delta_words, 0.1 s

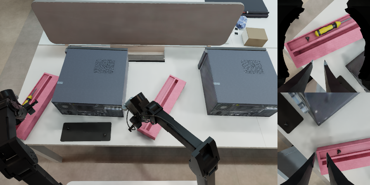R 1 891 364, -25 94 25, 66 -2 75, 29. L -567 894 381, -24 94 26, 70 -3 72, 30. Camera 999, 1 86 50, 100 -1 0

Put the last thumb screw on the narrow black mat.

R right 55 down 1 away 25 tipnear 4 tipright 3 open 1 L left 58 up 1 away 3 tipnear 4 ccw 13 tipright 3 open 1
